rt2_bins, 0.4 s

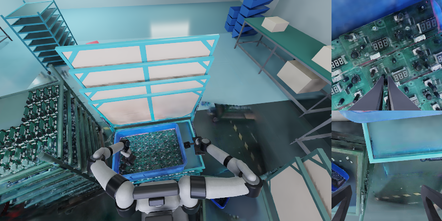R 314 -298 212, 3 -2 -100, 100 0 3, 89. L 288 255 46, -30 10 -95, 36 93 -2, 5. Camera -76 -41 1218, 61 -3 -79, -8 -100 -2

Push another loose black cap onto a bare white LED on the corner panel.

0 128 128 128 128 128 128 2 108 149 129 127 129 105 254
